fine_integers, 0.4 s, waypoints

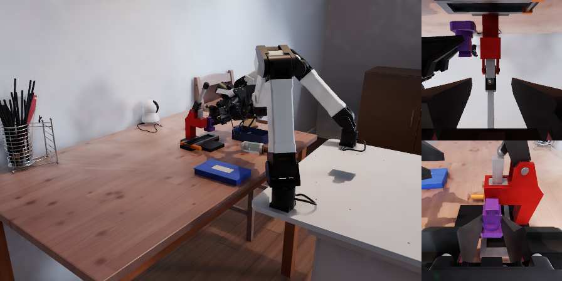R 485 -49 81, 8 89 -44, 100 -9 0, 27. L 408 13 138, 96 -8 -28, 8 100 1, 47. Camera -343 1109 502, 55 -77 -33, -81 -58 1
48531,-4913,8124,-16187,-14779,-10051,2715,40849,1329,13767,806,18577,-522,4656

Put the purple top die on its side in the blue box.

48389,-5027,8202,-16612,-14317,-9633,0,40581,1283,13892,819,18579,-552,4778
